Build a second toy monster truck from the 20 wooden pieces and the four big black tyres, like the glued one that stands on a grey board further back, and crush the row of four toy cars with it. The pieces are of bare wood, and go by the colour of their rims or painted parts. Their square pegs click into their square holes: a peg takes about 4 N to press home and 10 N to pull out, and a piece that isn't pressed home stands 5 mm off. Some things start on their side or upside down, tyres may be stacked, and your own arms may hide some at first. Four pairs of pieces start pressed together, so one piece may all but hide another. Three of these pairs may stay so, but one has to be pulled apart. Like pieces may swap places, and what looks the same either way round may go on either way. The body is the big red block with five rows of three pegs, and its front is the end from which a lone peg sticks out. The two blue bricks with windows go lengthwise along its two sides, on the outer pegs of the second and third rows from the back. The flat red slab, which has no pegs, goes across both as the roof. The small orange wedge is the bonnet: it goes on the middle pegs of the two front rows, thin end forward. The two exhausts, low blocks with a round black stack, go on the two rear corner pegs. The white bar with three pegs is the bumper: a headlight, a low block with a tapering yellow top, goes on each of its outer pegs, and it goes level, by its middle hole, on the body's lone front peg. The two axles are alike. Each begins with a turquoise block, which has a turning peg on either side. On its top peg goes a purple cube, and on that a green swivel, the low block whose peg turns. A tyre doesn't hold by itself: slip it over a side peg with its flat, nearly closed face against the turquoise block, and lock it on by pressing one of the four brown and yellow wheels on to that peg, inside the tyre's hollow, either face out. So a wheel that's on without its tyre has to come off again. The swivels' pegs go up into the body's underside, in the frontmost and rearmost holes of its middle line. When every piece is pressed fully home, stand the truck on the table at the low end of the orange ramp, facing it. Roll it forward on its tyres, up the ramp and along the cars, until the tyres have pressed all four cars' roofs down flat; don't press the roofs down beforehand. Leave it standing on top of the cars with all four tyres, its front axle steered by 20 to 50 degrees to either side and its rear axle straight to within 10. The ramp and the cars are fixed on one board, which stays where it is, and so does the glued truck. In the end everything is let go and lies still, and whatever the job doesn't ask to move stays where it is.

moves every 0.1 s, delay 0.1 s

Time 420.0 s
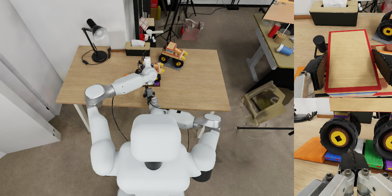C557 R492775455478518596597500522000e593745352 L494747484492557582600500510063e425696371

R480514518498517500500
R485515521498517499500
R492509523499511499500
R497505523499505500500e475506501
R506502523e489503500
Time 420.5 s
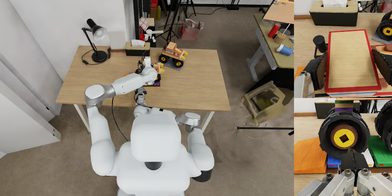C557 R484780465502520598600500498000e568751357 L494747484492557582600500510063e425696371

R504501519
R509501510
R514500503
R513500502500496500500
R508500502500492500500
